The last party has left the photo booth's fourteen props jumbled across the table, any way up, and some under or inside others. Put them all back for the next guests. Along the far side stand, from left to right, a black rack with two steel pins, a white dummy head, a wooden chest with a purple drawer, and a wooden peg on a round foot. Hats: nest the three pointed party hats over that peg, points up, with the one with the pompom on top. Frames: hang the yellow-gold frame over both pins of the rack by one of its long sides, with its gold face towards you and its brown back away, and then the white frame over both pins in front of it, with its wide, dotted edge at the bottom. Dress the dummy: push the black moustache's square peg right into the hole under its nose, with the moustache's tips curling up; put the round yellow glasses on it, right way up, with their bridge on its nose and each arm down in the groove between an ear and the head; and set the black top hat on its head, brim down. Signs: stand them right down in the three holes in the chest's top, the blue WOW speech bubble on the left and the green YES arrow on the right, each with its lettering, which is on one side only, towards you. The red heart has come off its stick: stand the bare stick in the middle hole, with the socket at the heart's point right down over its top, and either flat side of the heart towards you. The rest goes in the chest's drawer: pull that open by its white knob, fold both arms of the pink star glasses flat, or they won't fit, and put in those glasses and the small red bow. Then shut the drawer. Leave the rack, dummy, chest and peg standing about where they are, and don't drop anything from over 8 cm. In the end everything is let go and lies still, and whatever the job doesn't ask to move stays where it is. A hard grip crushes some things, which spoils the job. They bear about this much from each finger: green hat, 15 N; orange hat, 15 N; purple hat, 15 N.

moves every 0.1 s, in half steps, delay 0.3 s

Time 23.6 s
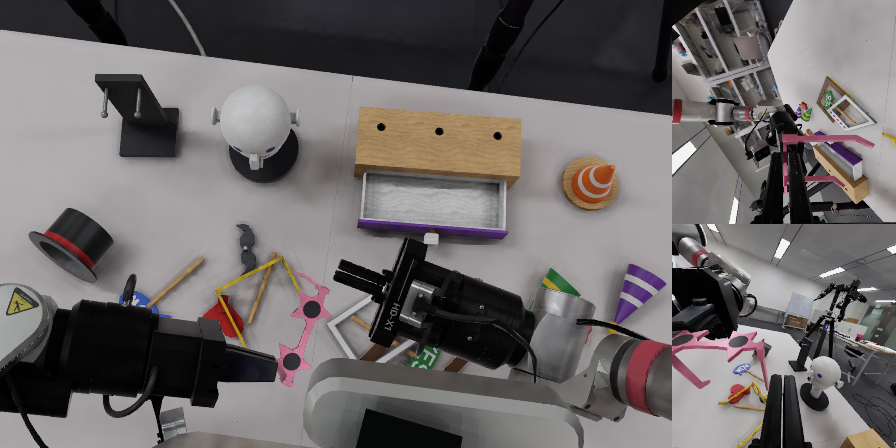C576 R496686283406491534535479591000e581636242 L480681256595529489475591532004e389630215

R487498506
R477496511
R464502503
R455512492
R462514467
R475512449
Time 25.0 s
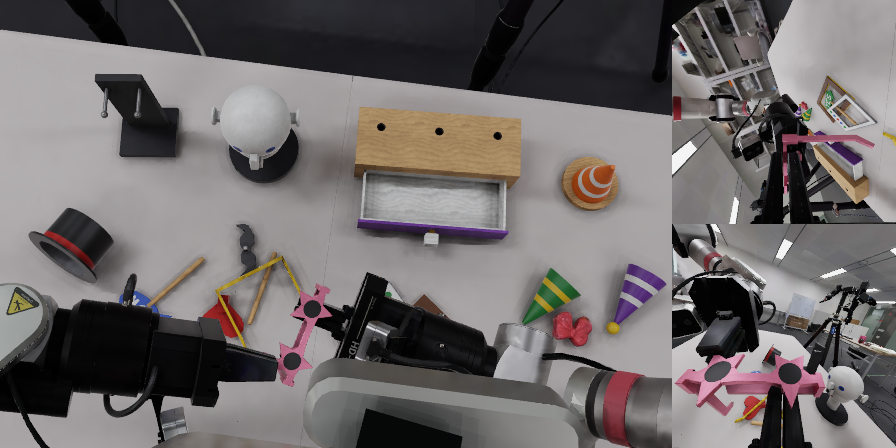C576 R485684273406490534535479591000e581639238 L480680256595529489476591532004e389630215

hold
R512504497
R522508497
R525516477
R523524457
R494530424
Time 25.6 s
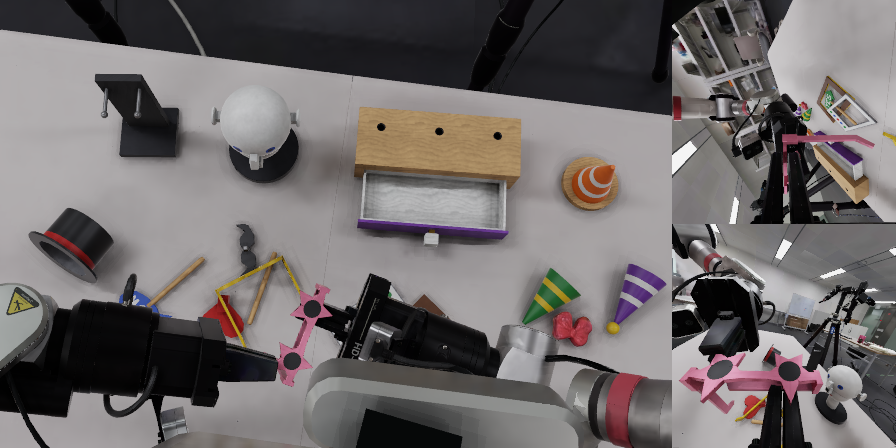C576 R487685273407490535536479591000e581640236 L480680257595529489476591532004e389630215

R467532401
R447526402
R444522420
R455510479
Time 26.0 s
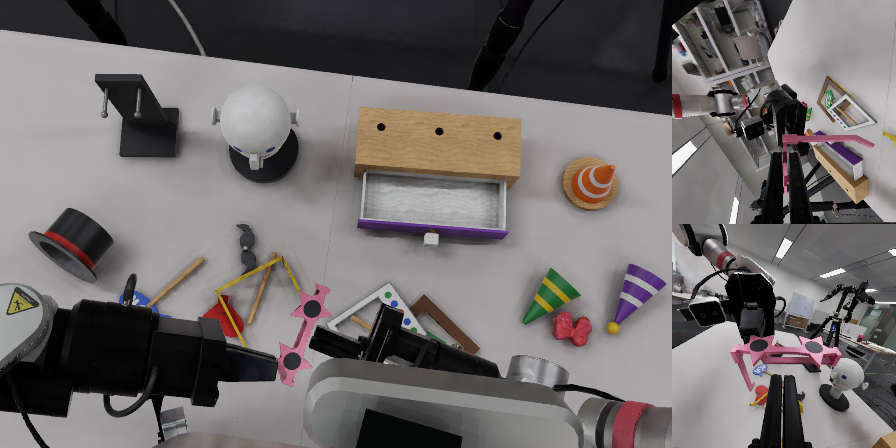C576 R486690259407491535536479591000e580642231 L480680257595529489476591532004e389630215

R468504530
R493492557
R511482553
R519476538
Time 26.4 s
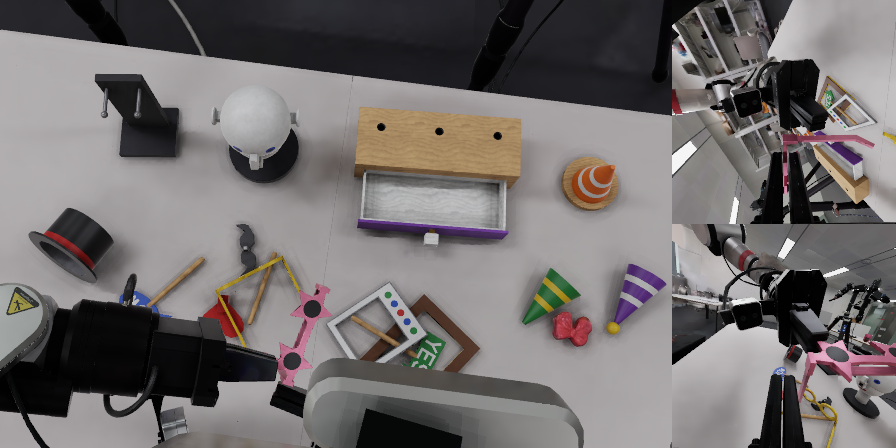C576 R477693254406491534535479591000e576646227 L480680257595529489476591532004e389630215

R517470522
R511476511
R507482507
R502490504
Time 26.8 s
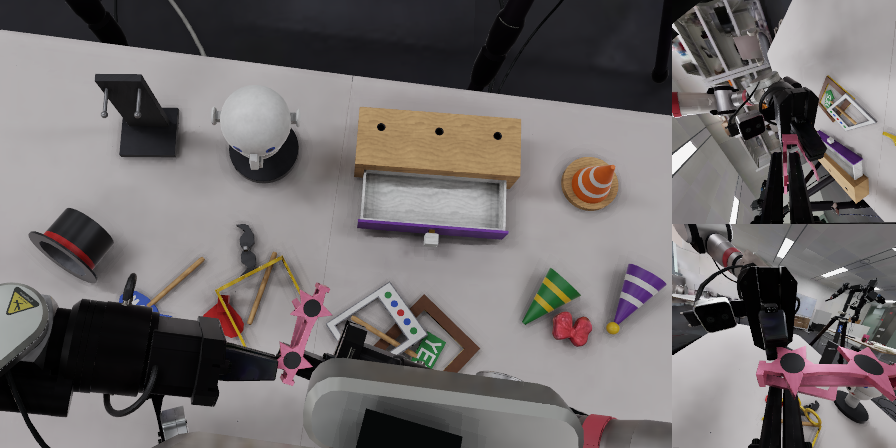C576 R480689261406491534535480591000e577644231 L480680257595529489475591532004e389630215

R500496504
R504502500
R510504497
R521510489
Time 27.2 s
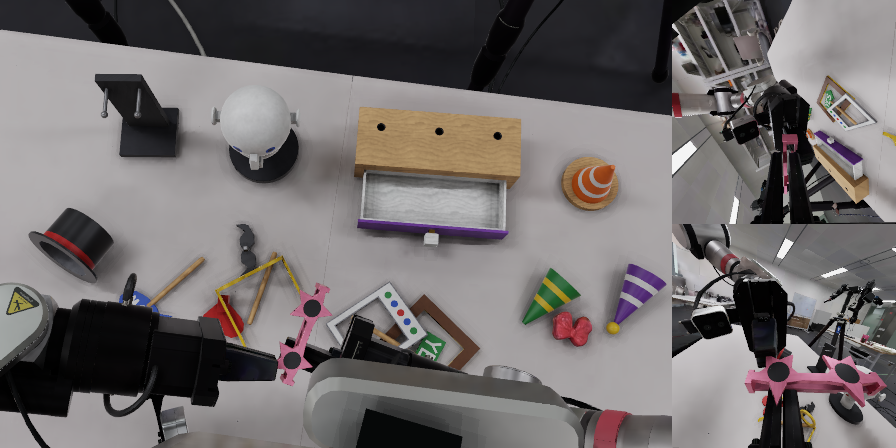C576 R481687262407491534535479591000e580642231 L480680257595529489475591532004e389630215

R528516482
R522514485
R515508488
R507504491
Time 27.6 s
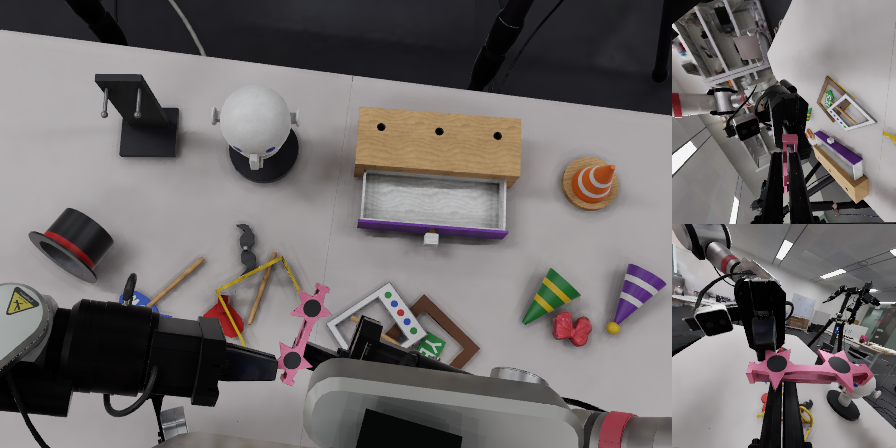C576 R485688261407490535536479591000e581642231 L480680257595529489475591532004e389630215

R501504494
hold
hold
hold
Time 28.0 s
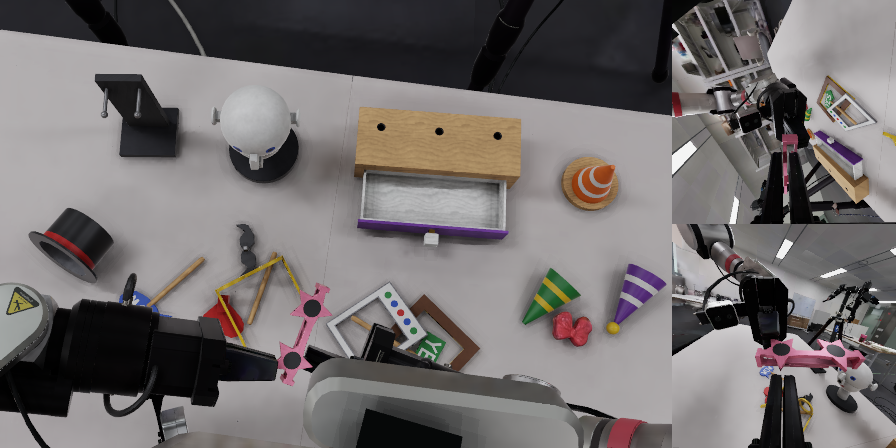C576 R487689260407491535536479591000e582642230 L480680257595529489475591532004e389630215

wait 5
R502500500 L490498503
L481498506
R506500499 L485492522480494504497
R508500499 L494484533463488507497
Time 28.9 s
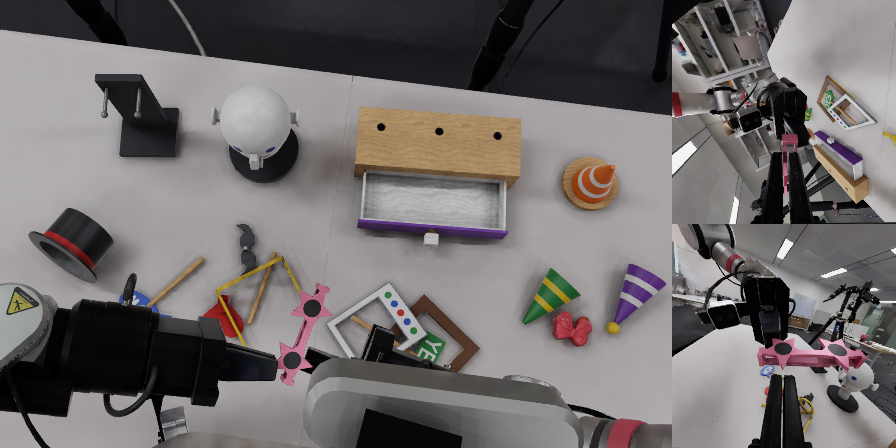C576 R487689260406491534535479591000e582642230 L480680257595529489476592532004e388630216

R510502497 L519478540449482508497
R508502497 L539476537435478510497
R512502497 L547474534433480508497
R514502496 L549476534433480508497
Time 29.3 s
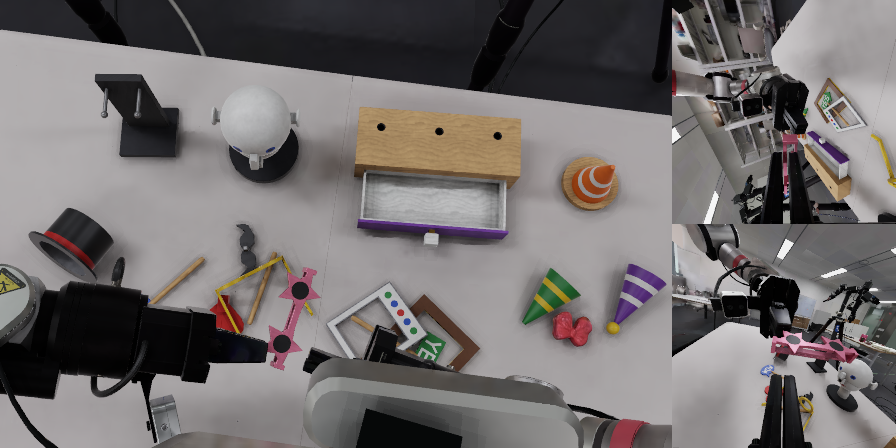C576 R488689259406490534535479591000e582642230 L479678263595531490470595504004e387628221

R516502496 L549476536433478510497
R516502496 L549478536433478510497
R521502493 L547482540433476508497
R527502491 L546486545433474508497
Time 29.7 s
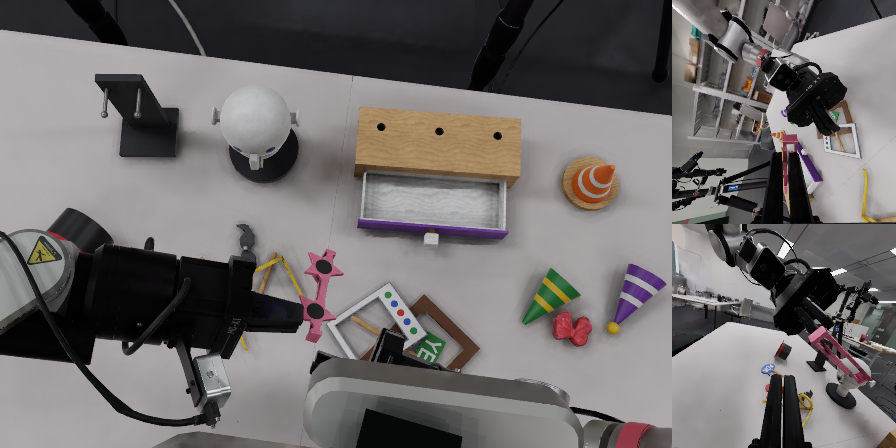C576 R490690258406490534535479591000e583641229 L489673270594532490467579449004e387628234

R531502492 L541492551433472508497
R531500492 L539496556433468508497
R535498494 L536502560433464508497
R539496493 L534504560435464508497
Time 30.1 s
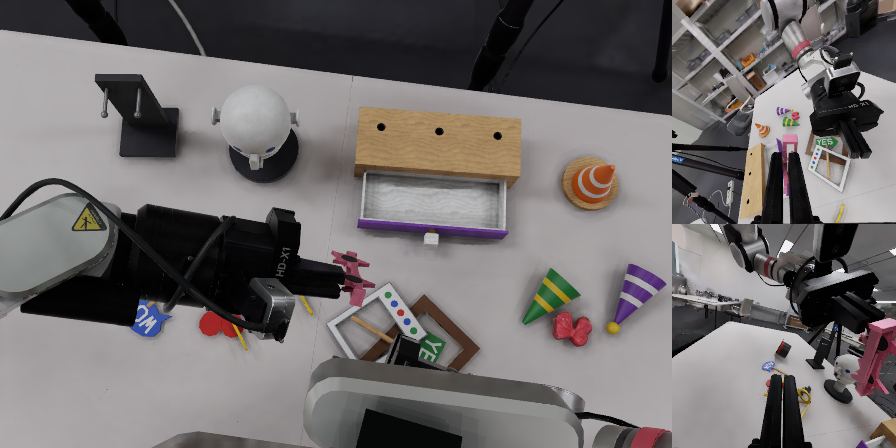C576 R495690257406490534535479591000e586640228 L498670279594533491478539410004e391627247

R540496495 L528508563435462508497
R540496495 L524512563437460510497
R540496495 L522518562438458508497
R540494495 L518520560438456508497
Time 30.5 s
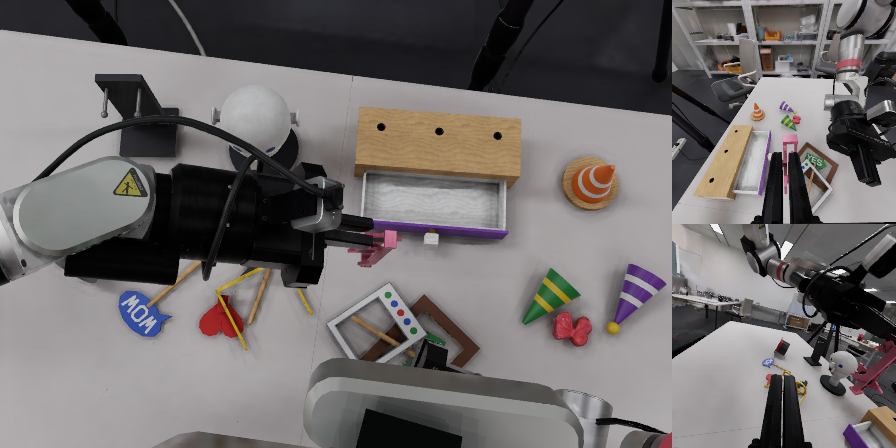C576 R503689255406491534535479591000e590638227 L505671292593537500506487401004e396624259

R540494495 L517528554440452504497
R540494495 L516530550444448501497
R540496497 L512538535445444497497
R540496497 L512538529451444496497
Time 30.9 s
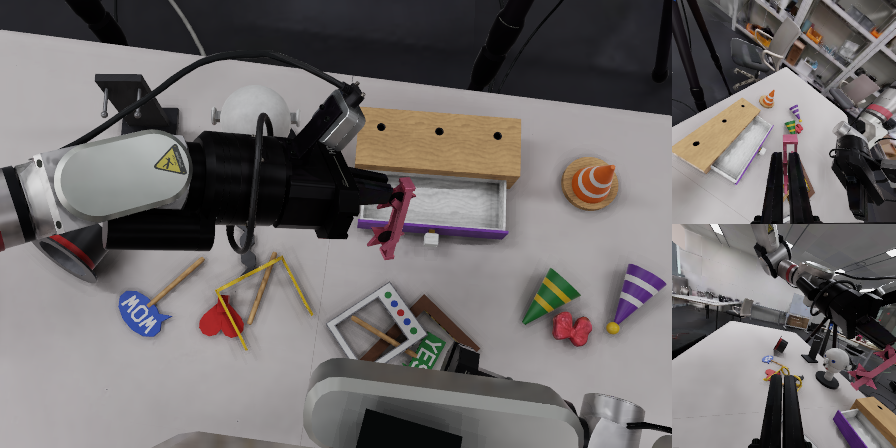C576 R511688255406491534535479591000e594635227 L510675305589544513538445426004e402619270

R540496495 L508544515455440494497
R540496495 L505544509461438493497
R536496497 L503548496463438491497
R534496498 L503546494466434488497
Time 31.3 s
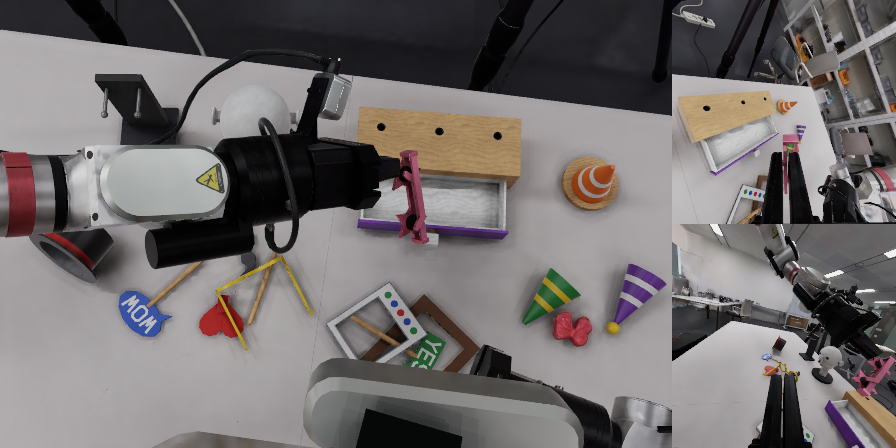C576 R519687254406490534535479591000e597632226 L512683313580549534558422475004e409617276

R530498496 L502550486466430488497
R528498497 L502550484468430488497
R524498497 L500552484470428488497
R522498499 L496558486468426488497
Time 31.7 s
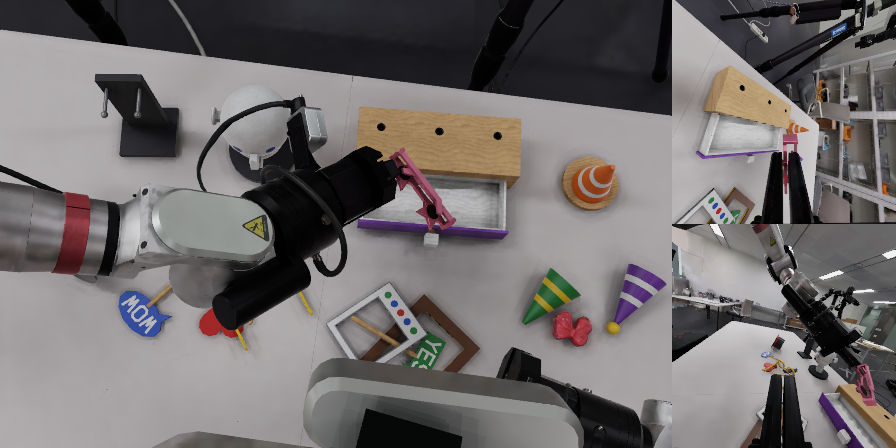C576 R526686253406490534535479591000e599630225 L512693312561555557551418525004e418625274

R516498498 L499562490470432488497
R514498498 L498566496474436489497
R512500499 L499554506485464496497
R510500501 L500538516494490499497
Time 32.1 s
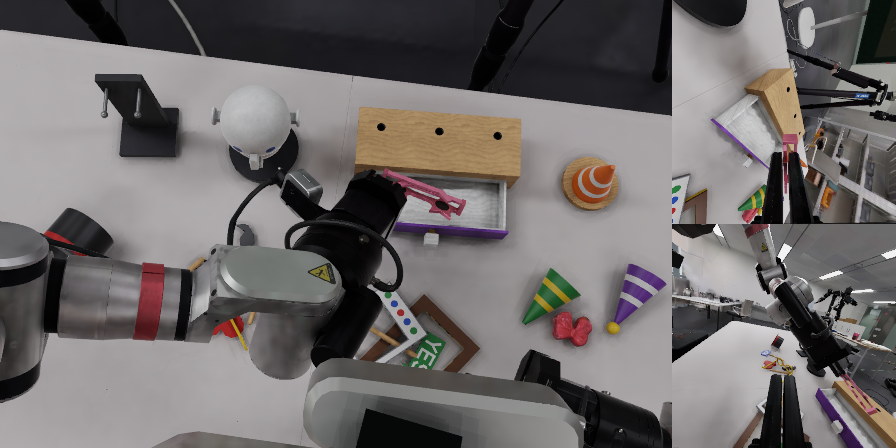C576 R530686252406490534535479591000e600629225 L512705310533565568520424562004e429639264

R504500500 L496518517
L499504506
hold
hold
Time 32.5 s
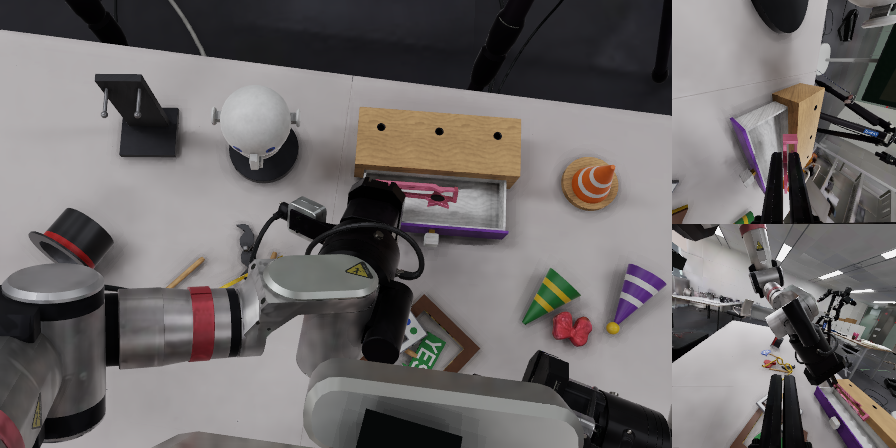C576 R531686252406491534535479591000e600628224 L511713312523569568507429570004e437644258

hold
L500506504
L501514506
L500528512
L498540518502498500497
L498538518
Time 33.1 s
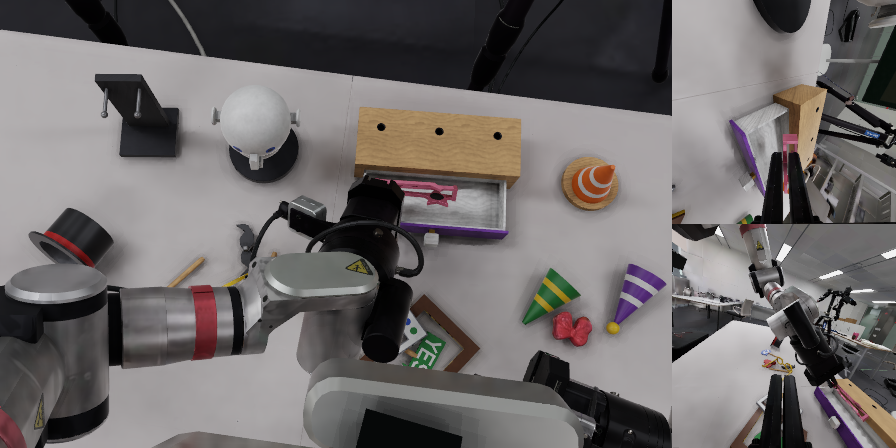C576 R531686252406491534535479591000e601628224 L512715312524569568507429570004e439644258

L498532514500498500497
L499518510
L499508506
Le505494509
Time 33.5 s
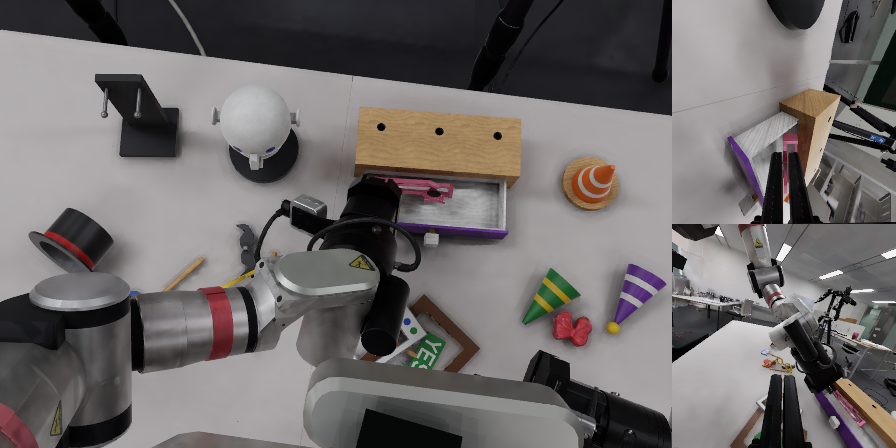C576 R531686252406491534535479591000e601628224 L512723316523569569505429570004e443645257

Le503494510
hold
hold
hold
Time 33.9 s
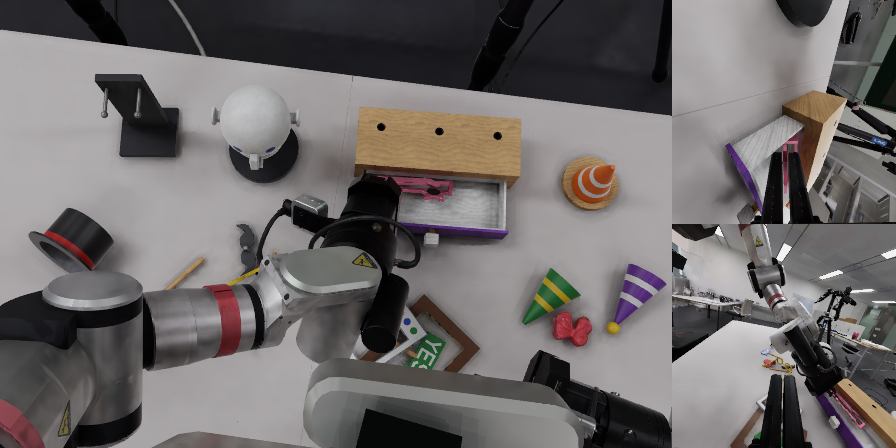C576 R531686252406491534535479591000e601628224 L512724316524569569505429570004e445644257

L498502500500500500514
L498502500500500500513
L500500500500500500509
hold
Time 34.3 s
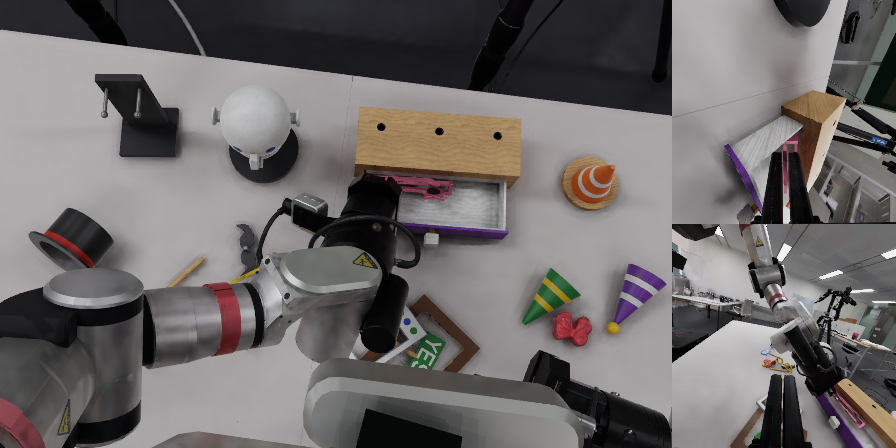C576 R531686252406491534535479591000e601628224 L512724317523569569505429570006e445644257

hold
hold
R509500505501506490514 L500498498
R517502508500512484506
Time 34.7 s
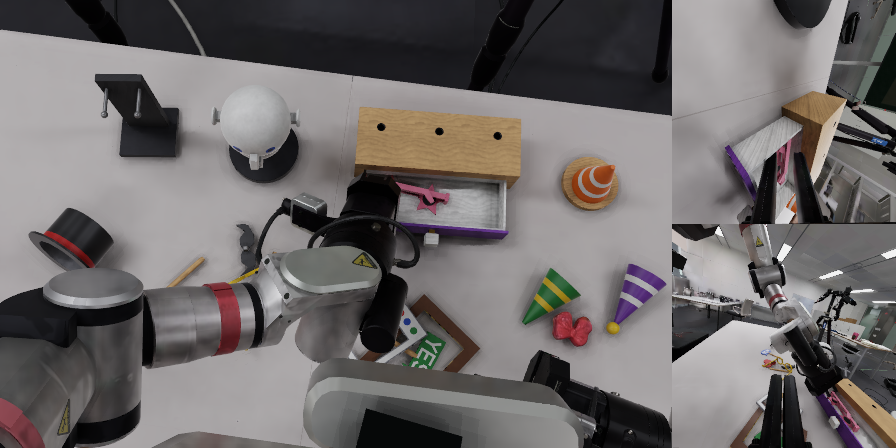C576 R531686252406491534535479591000e601627224 L512724316523569569505429570015e445644257

R535504520498526470506 L499496494
R548508526497536458500 L497494492
R564508528492540451512 L497492488
R572512529489542445510 L494490487
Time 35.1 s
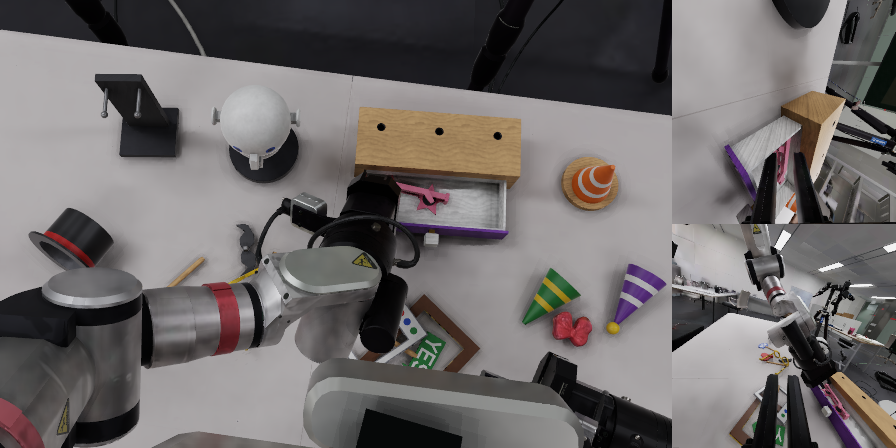C576 R535687254410504543541474587006e606621221 L512723316523569569505428570015e444644257

R584516524477536448516 L496486482
R591522517468532454512 L494484481
R597530516461520459517 L493482479e481496506
R594538512451512466512 L493482479e481496506
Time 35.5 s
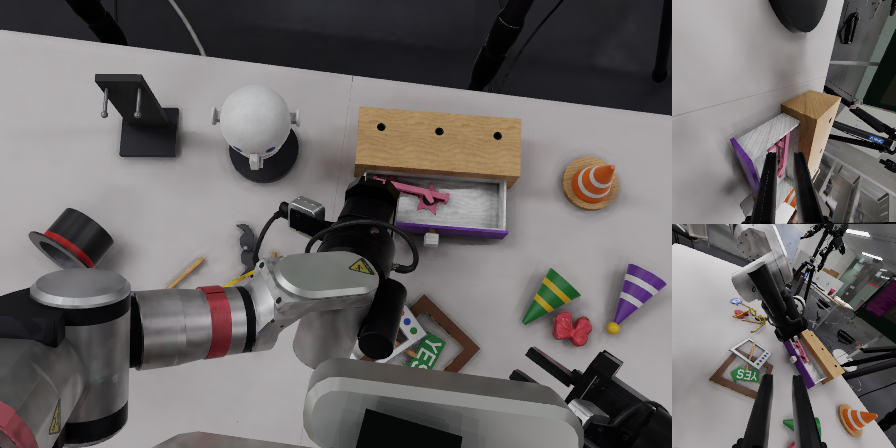C576 R551690259435541564552463577024e614605214 L511721314523569569505428569015e441644258

R584544526456500467515 L496478480
R564548528456490473510 L496480480
R555550535461482477512 L494486481
R543552537465478480508e488544534 L496488482
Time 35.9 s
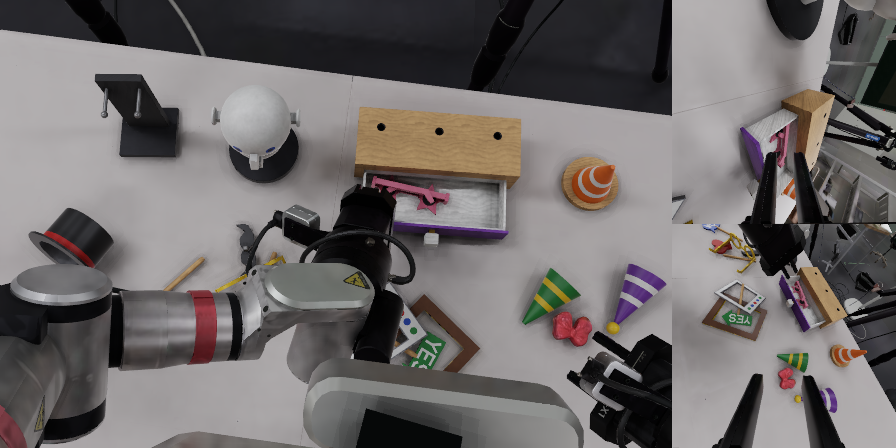C576 R570700261457577548549476584044e617594215 L509716310523568569505428569015e437644258

R533560536468480484510 L496490486
R529568535470482484507 L497492490
R507556527485490490500 L497494492
R490544515 L497496494
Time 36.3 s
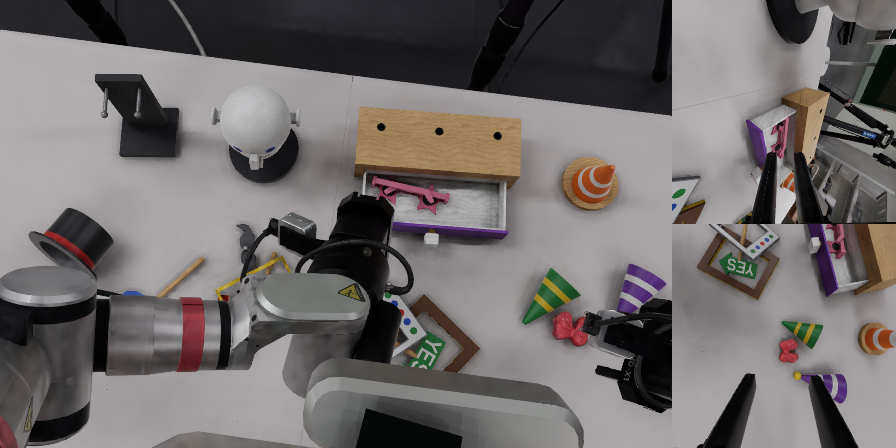C576 R581712266467593516533495594059e615600222 L509714307523569569505428570015e434644258

R492524503 L498498496
R496506502
hold
hold
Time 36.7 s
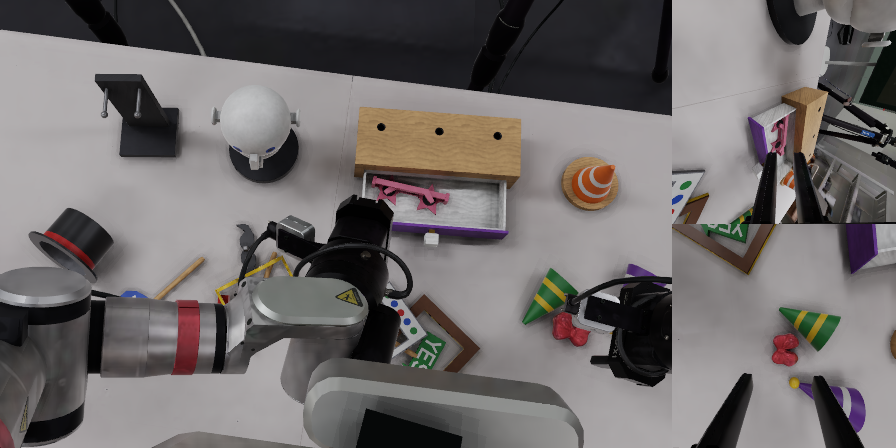C576 R581721269470595508528500596062e611609228 L508713306523569569505428570015e433644258

R497510504
R495520505
R489536505500502500500
R485550506
R484544504
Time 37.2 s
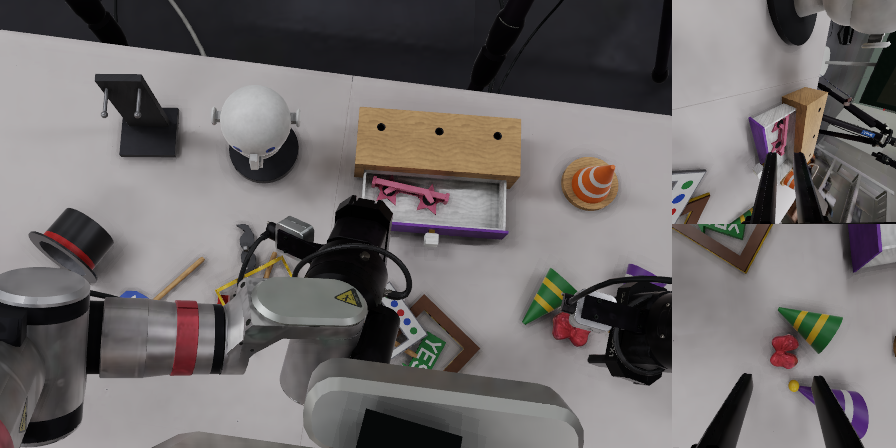C576 R581723270471595509528500596062e609612229 L508713306523569569505428570015e433644257

R488530503
R494518503
R494510503
R497504504500502502460
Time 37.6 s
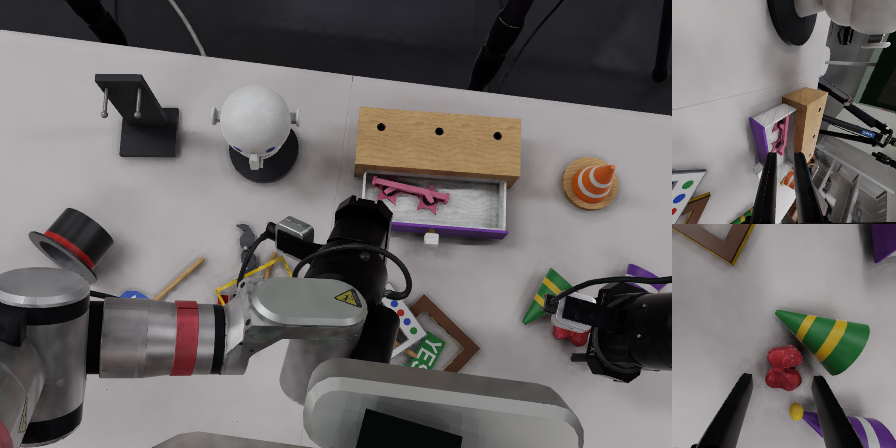C576 R579732270471595508529500596062e606618230 L508713306523569569505429570015e433644257

R496502500500502502460
R495502495498502500460
R497502494498502500461
R498502496500500500461
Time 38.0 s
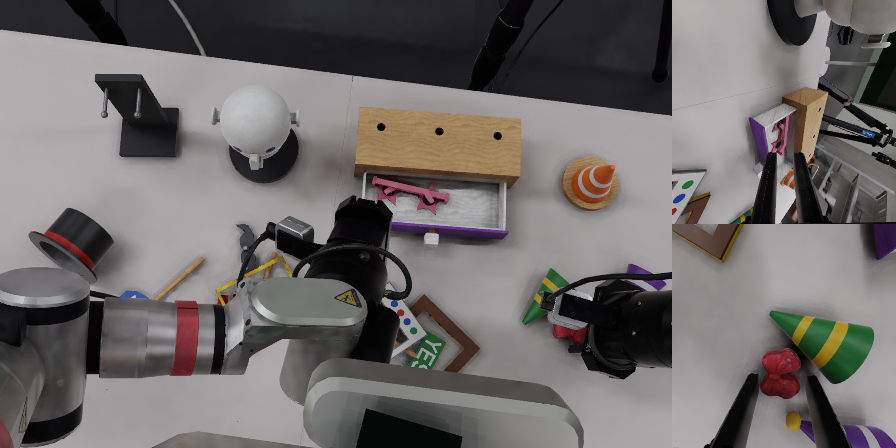C576 R578733271471595510530500595040e605620231 L508713306523569569505429570015e433644257

R498502496500500500461
R497502494
R497502494
R498502496
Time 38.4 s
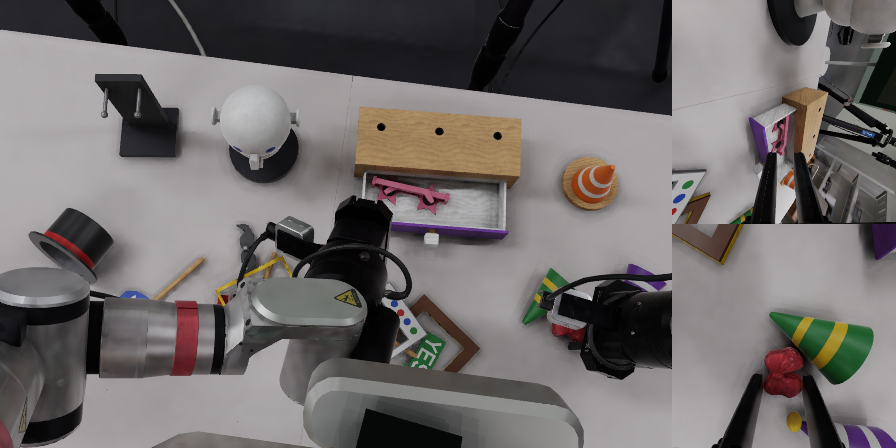C576 R578733271471595510531499595040e605619230 L508713306523569569505429570015e433644257

R500502496
R498502496
R498502496
R500502496
R500502496
R495494495
R493484493
R487460496500502502490
R480442499502506502490
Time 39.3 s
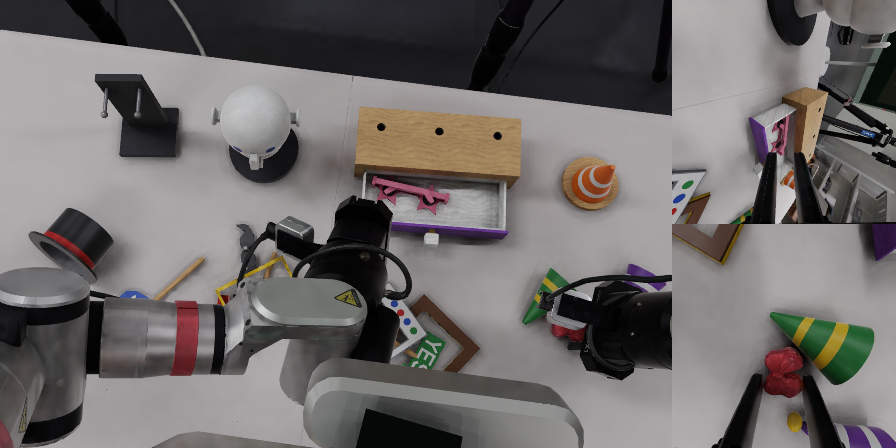C576 R578733270471595509531500595040e606618230 L508713306523569569505428570015e433644257

R465440506505522505490
R449444514505536511490
R444454523505544511490
R447462529507548511490
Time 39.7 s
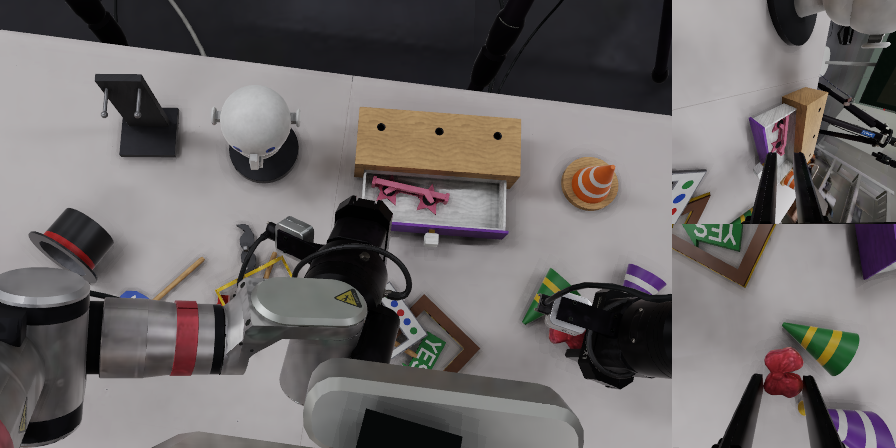C576 R573723269470595512540501592040e609612229 L508713306523569569505428570015e433644257

R446468549505562511490
R444474566501572512490
R444480586499574508490e455588475
R447486593496572502490e436598500
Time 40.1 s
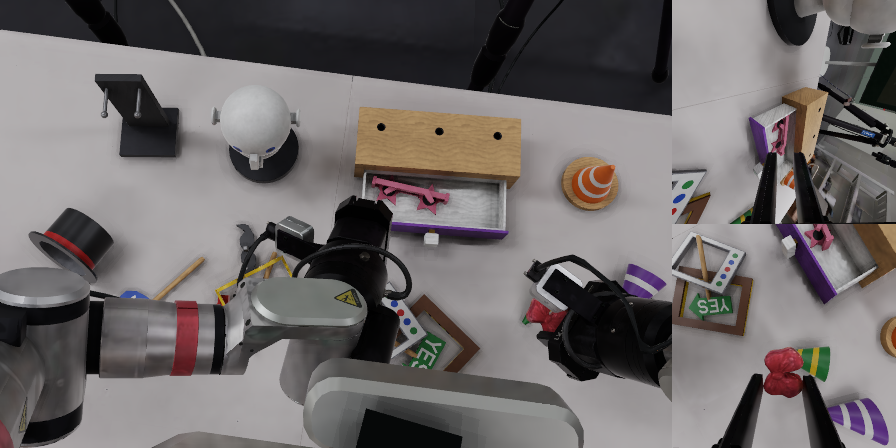C576 R562716274470592526571503571040e609614225 L508713306523569569505428570015e433644257

R446488596494568499490
R442486598493564495490
R446494598495554493490
R451506591495544493490
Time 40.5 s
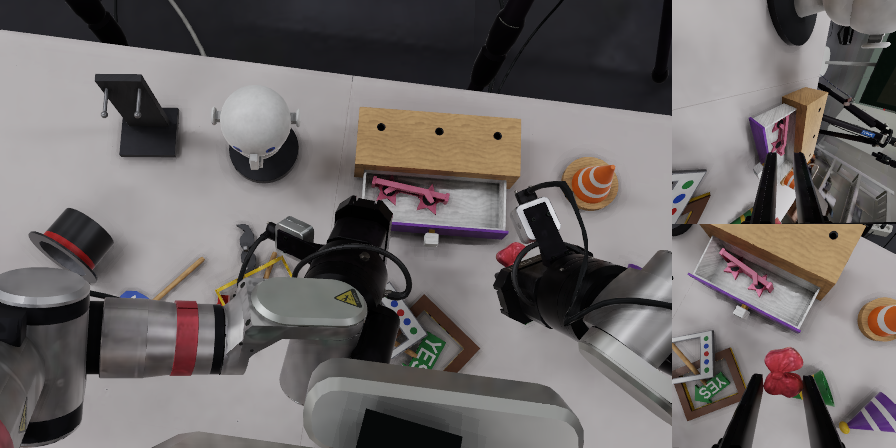C576 R551714291486593534597506523040e597630225 L508713306523569569505428570015e433644257

R475516562498524496490e423528544
R493518537e458516515
R506516515
R501502508
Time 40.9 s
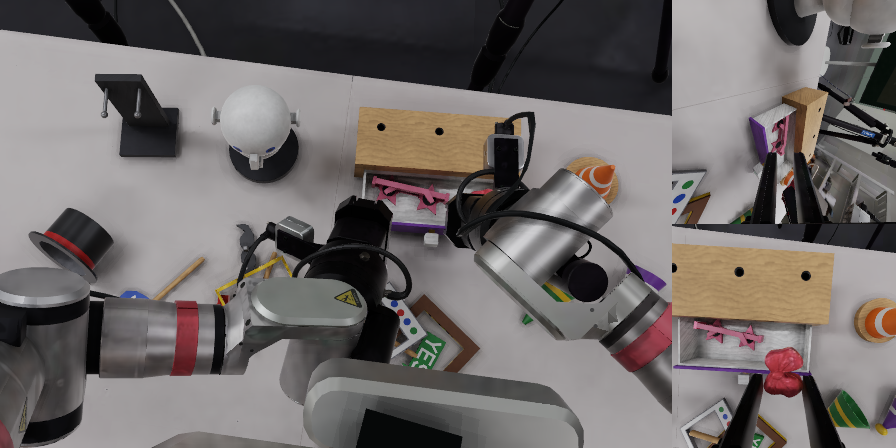C576 R542715308501594533600502493040e580640236 L508713306523569569505428570015e433644257

R499494508
R501496506
R501496506
R501496506
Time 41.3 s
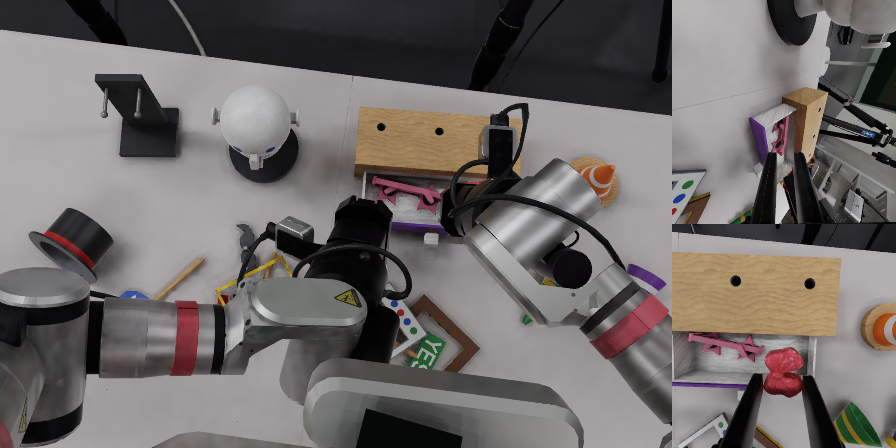C576 R543718309501595533600502491040e576642237 L508713306523569569505428570015e433644257

R500496504
R500498504
R500498502
hold
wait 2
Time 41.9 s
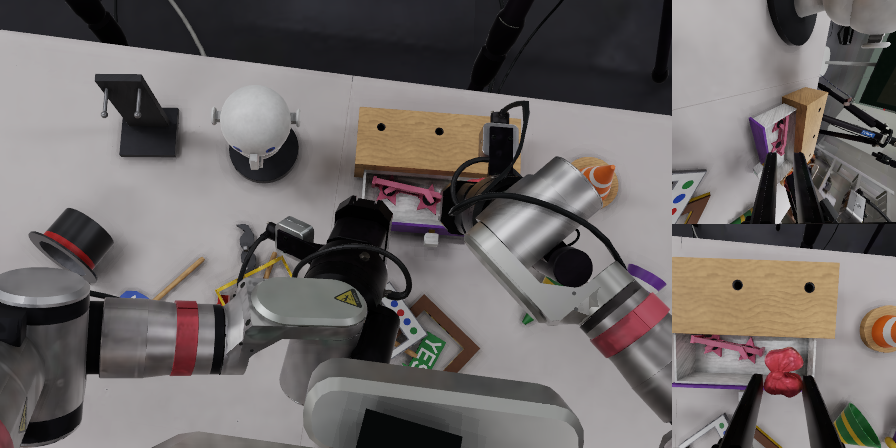C576 R543717310501594533600502491040e576642237 L508713306523569569505428570015e433644257

hold
R500508500
R500514500
R500530498
R500544498498502500490
R500542498
R498530500
